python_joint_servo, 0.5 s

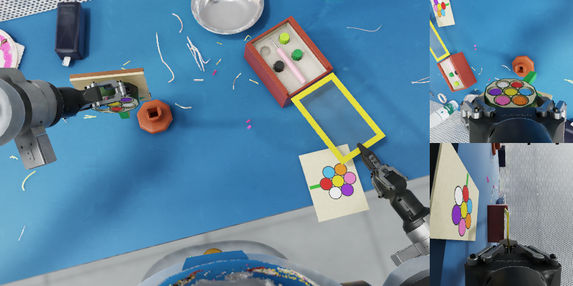R joints -119 36 24 93 -59 8 53, 289 -333 72, 90 43 -7, 6 3 100, 3. L joints 41 -23 3 -126 35 -33 59, 416 141 207, 33 -46 -83, 1 88 -48, 90. Camera 80 2 1021, 27 -4 -96, -13 -99 0
right.servo_j([-2.086, 0.636, 0.413, 1.625, -1.033, 0.134, 0.919])
right.gripper.move(0.003)
left.servo_j([0.718, -0.393, 0.051, -2.191, 0.606, -0.584, 1.026])
left.gripper.move(0.090)

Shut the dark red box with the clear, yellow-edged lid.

right.servo_j([-2.084, 0.635, 0.417, 1.631, -1.032, 0.132, 0.922])
right.gripper.move(0.000)
left.servo_j([0.715, -0.395, 0.049, -2.200, 0.603, -0.589, 1.025])
left.gripper.move(0.049)
